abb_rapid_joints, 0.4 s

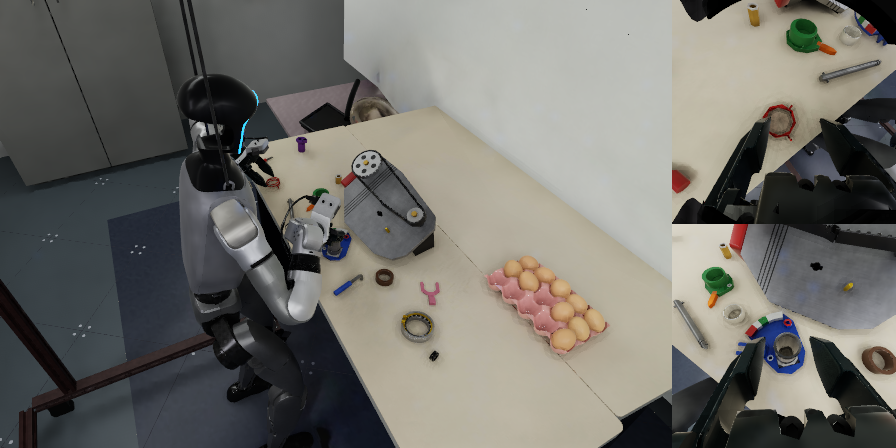R joints -31 -40 22 -46 93 62 -57, 241 -30 76, 63 47 -62, 59 -81 -1, 47. L joints -82 106 -149 3 -83 -44 -33, 163 302 33, 55 -48 -68, -57 -81 10, 56. Camera -68 -805 863, 28 68 -67, 93 -38 0
T_ROB_R: MoveAbsJ [-30.6,-39.5,21.8,-46.3,92.9,62.3,-57.1], vmax, fine, tool0;
T_ROB_R: g_MoveTo 46.9;
T_ROB_L: MoveAbsJ [-81.6,106.4,-148.7,3.2,-83.4,-43.9,-33.3], vmax, fine, tool0;
T_ROB_L: g_MoveTo 56.4;

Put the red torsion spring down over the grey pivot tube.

T_ROB_R: MoveAbsJ [-27.7,-38.9,22.9,-45.7,85.3,62.1,-51.6], vmax, fine, tool0;
T_ROB_R: g_MoveTo 48.3;
T_ROB_L: MoveAbsJ [-50.1,88.6,-132.9,24.9,-112.7,-65.6,-54.9], vmax, fine, tool0;
T_ROB_L: g_MoveTo 57.2;
